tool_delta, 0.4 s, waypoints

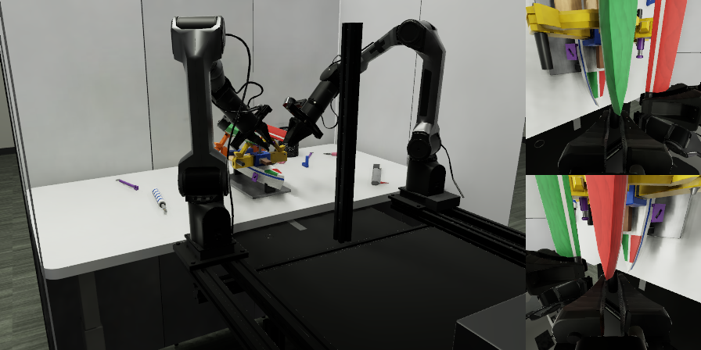R 73 287 1249, -58 74 -34, 65 67 36, 11. L 8 287 1212, 59 74 33, 64 -67 37, 10. Camera 453, 0 29 96, 100 1 0

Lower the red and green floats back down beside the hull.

R500533453487501500489 L501468454513500500490
